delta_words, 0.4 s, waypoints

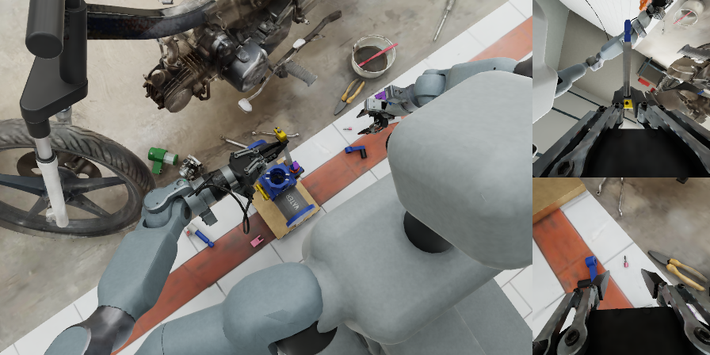R 308 1325 523, -49 87 -2, 0 2 100, 59. L 33 908 310, 85 0 53, -46 50 73, 11. Camera 1376, 0 97 25, 100 0 0

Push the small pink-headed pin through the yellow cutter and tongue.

R left 16 down 34 away 3 ccw 3 tipright 1 close 27 L right 0 tipaway 0 close 11
